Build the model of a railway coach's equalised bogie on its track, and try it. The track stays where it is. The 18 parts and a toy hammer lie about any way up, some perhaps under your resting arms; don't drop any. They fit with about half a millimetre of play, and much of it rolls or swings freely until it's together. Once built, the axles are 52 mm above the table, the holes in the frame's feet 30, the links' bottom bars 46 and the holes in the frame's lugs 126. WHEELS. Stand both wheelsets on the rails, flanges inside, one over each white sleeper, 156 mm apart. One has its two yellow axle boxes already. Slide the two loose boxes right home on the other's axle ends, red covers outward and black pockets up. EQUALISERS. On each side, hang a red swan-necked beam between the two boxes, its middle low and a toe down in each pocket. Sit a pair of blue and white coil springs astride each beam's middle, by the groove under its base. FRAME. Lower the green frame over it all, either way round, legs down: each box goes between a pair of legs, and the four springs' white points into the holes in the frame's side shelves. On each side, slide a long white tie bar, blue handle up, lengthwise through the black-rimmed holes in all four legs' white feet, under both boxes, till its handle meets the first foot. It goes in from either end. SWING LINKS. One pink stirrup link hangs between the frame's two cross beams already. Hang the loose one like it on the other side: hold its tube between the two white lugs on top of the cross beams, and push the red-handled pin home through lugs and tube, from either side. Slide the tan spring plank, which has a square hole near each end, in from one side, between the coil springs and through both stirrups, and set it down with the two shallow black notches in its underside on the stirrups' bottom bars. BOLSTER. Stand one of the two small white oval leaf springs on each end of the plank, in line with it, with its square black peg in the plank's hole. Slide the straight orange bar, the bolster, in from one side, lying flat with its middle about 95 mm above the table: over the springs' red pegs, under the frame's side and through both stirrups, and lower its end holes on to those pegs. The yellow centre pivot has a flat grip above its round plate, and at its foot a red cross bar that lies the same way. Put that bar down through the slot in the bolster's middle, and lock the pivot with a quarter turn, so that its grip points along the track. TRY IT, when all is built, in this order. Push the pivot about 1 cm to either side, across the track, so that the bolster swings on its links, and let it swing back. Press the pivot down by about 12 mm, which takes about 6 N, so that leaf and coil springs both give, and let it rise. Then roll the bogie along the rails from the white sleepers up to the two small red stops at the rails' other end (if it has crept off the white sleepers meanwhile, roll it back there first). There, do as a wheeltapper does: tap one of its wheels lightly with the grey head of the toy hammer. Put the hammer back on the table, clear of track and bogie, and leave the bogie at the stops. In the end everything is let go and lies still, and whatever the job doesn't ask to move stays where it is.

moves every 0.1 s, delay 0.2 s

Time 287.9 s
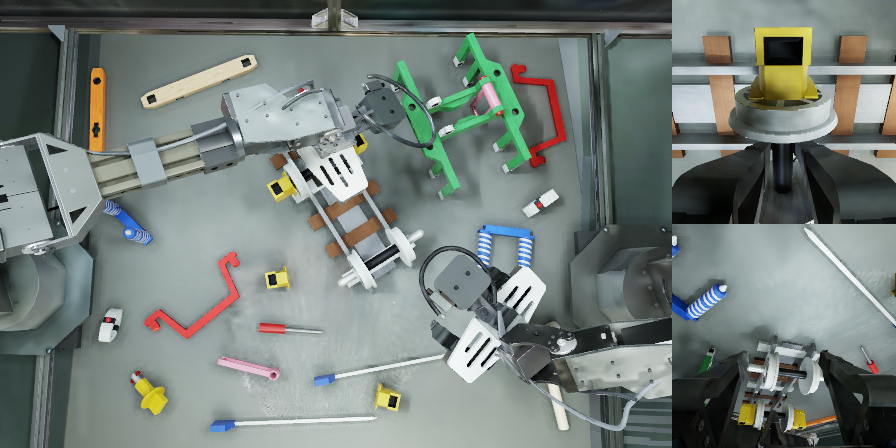C583 R548686246468591525434498425067 L501696294498600499448500585012

L508498501
L508499501
L507496501
L506494501
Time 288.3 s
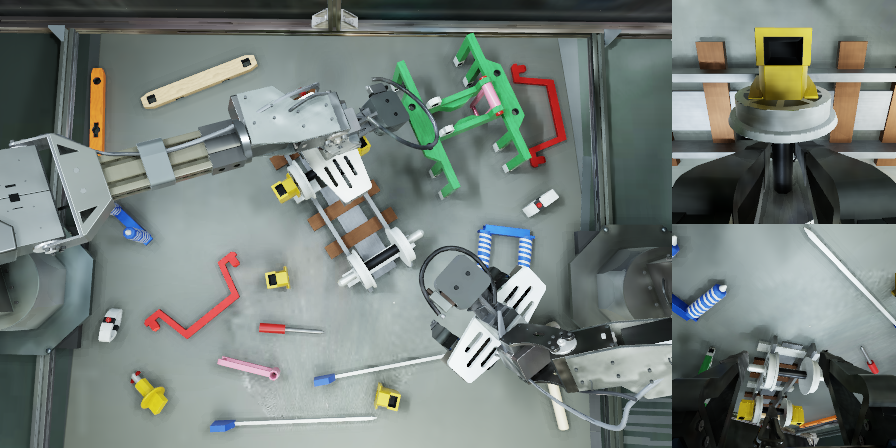C583 R548686246468591525434498425067 L502698294498600499448500585012

L505492500
L505492501
L505493501
L505493501
L503494500
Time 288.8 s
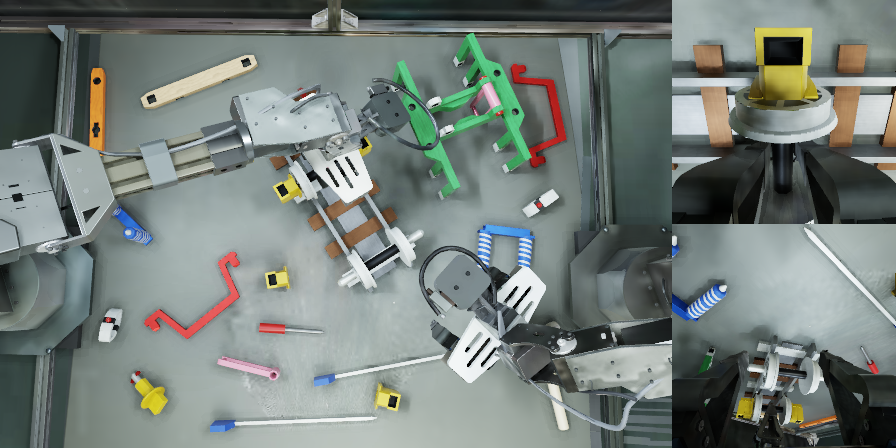C583 R548686246468591525434498425067 L503698295498600499448500585012

L502495500
L501496500
L501496501
L501496500
L501496500
L500496500
L500497501
L500497500
hold
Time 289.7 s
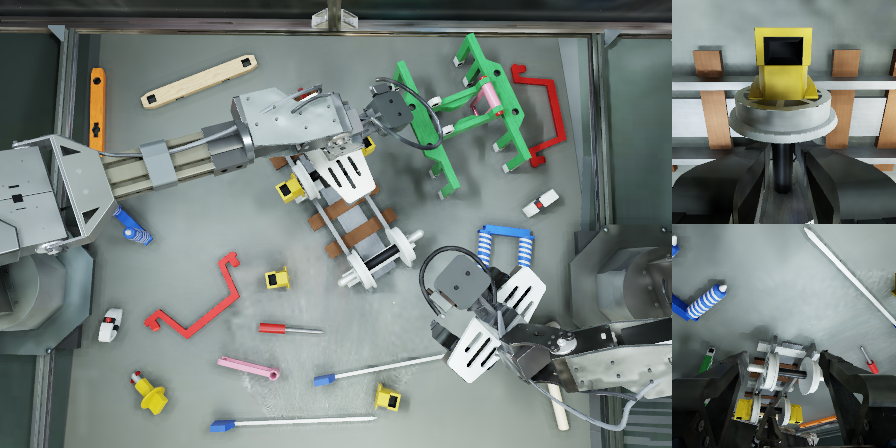C583 R548686246468591525434498425067 L504697294499600499448500585012

hold
hold
hold
hold
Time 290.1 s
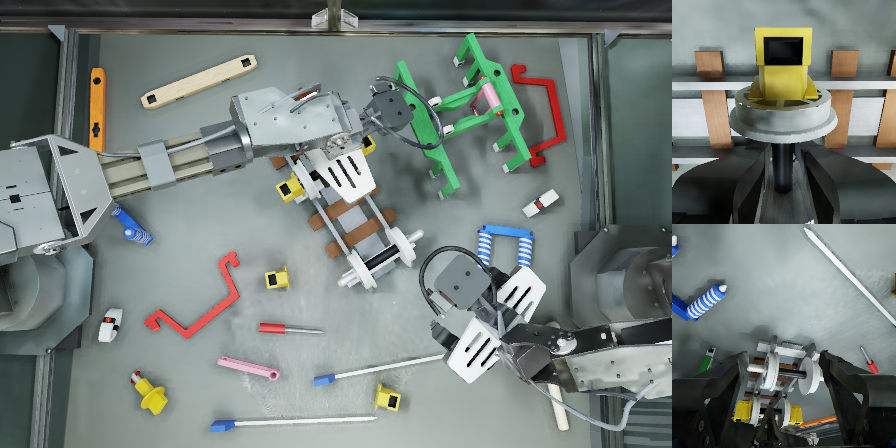C583 R548686246468591525434498425067 L504697295500600500448500585012

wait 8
L499504501
L499507500
L499508500
L499507501
L499507500
L499506500
L499506500
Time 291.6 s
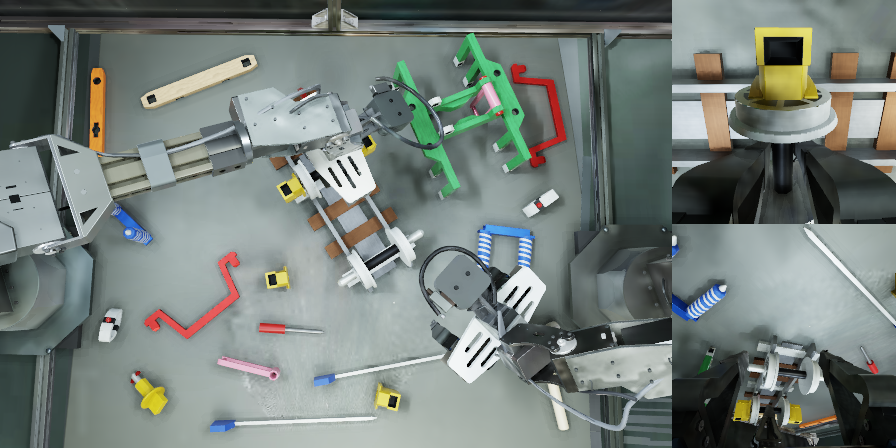C583 R548686246468591525434498425067 L504697295501600500448500585012

L498507500
L498507500
L499507500
L499507500
L498508500
L498508500
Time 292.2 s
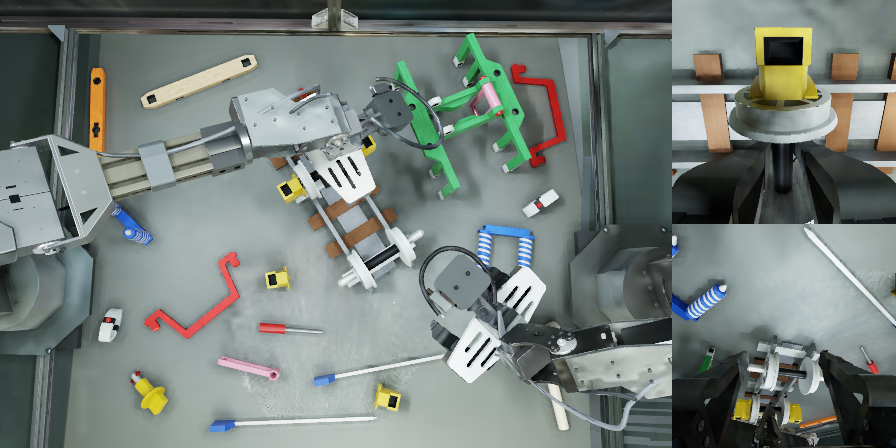C583 R548686246468591525434498425067 L504698295501600500448500585012

L499509499
L499508500
L499507501
L498507500
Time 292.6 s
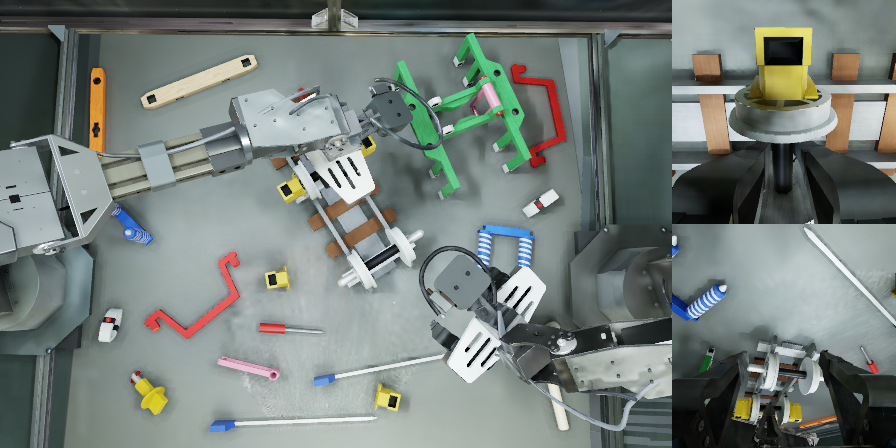C583 R548686246468591525434498425067 L504698295501600500448501585012

L498507500
L498507500
L499507499
L499506499
L500503500
hold
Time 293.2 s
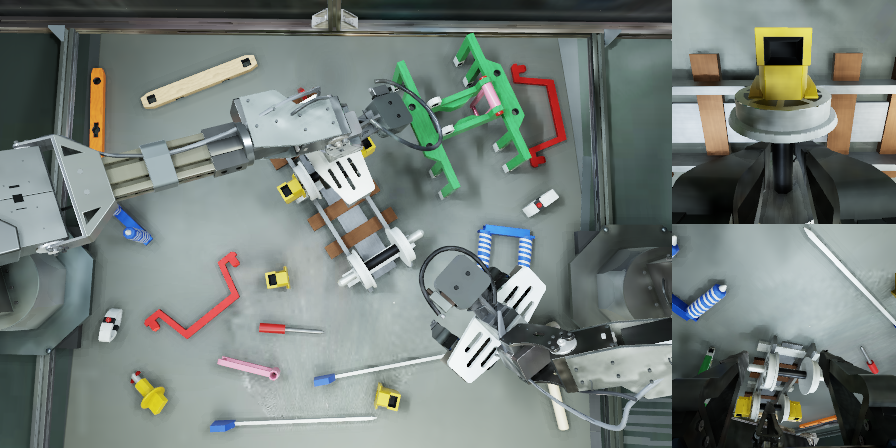C583 R548686246468591525434498425067 L504699295500600500448500585012

L499503500
hold
hold
hold
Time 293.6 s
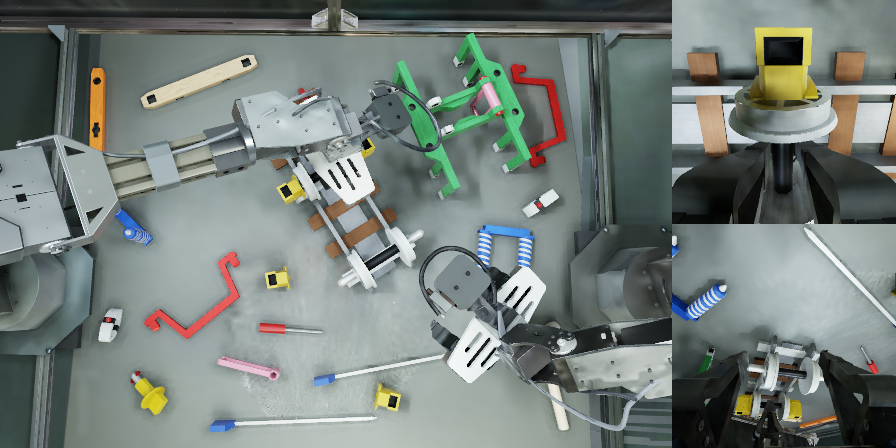C583 R548686246468591525434498425067 L504700295500600500448500585012

R500493500 L500499500500499500532
R500486500 L500499500500499500532
R499476500 L500499500500499500525
R498470499 L500499500500500500506
R498473499 L503488501501500499500
R498479499 L505477502502500497500
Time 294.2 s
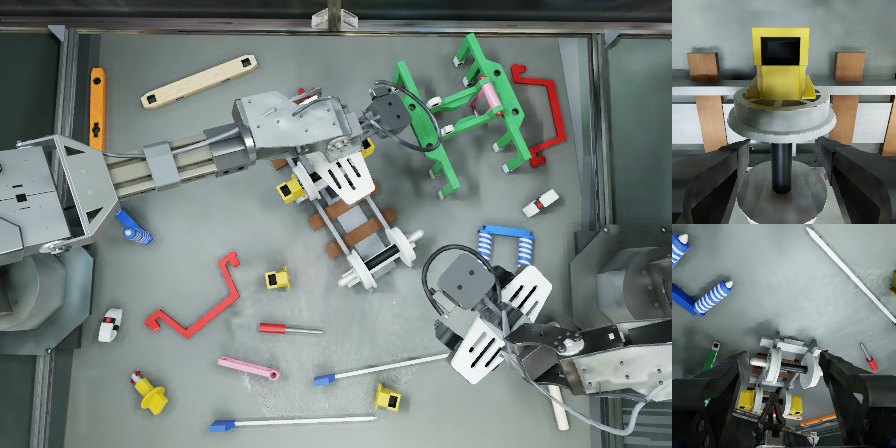C583 R549681247469591526434499425067 L504700295500600500448500585043

R498487499 L505466501502500496500
R498493499 L504457498501501496500
R497495499 L496458487500503498500
R498496498 L490462477500506499500
